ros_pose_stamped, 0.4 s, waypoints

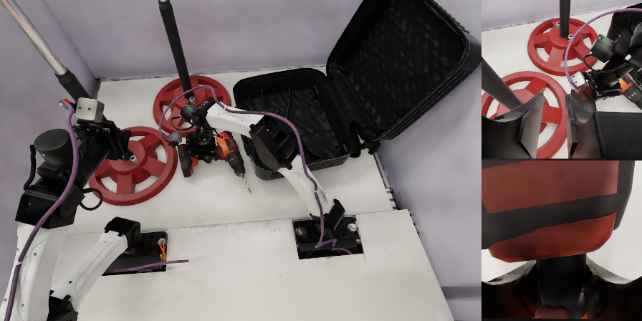R 310 75 19, -6 32 -95, 100 6 -4, 45. L 214 251 329, 94 -25 -22, -25 -97 0, 26. Camera -200 -33 870, 49 -2 -87, -7 -100 -2
right_pose: {position: {x: 0.3097, y: 0.0745, z: 0.0187}, orientation: {x: -0.677, y: -0.717, z: -0.097, w: 0.134}}
right_gripper: {position: 0.0446}
left_pose: {position: {x: 0.2137, y: 0.2506, z: 0.3289}, orientation: {x: 0.776, y: -0.099, z: 0.618, w: 0.079}}
left_gripper: {position: 0.0260}

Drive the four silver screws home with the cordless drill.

right_pose: {position: {x: 0.2698, y: 0.0774, z: 0.0687}, orientation: {x: -0.794, y: -0.584, z: -0.129, w: 0.104}}
right_gripper: {position: 0.0000}
left_pose: {position: {x: 0.2133, y: 0.2506, z: 0.3286}, orientation: {x: 0.775, y: -0.097, z: 0.620, w: 0.076}}
left_gripper: {position: 0.0254}
